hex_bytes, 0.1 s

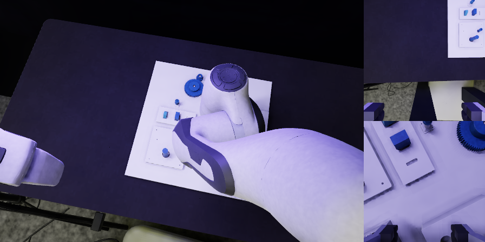R 87 746 251, 0 100 -1, 62 0 78, 53. L -291 493 87, 1 100 -2, 98 -1 -21, 78. Camera 807, 0 94 33, 100 0 0

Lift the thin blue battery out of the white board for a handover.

79579B8027FC80D71E4FF800800800800800800000
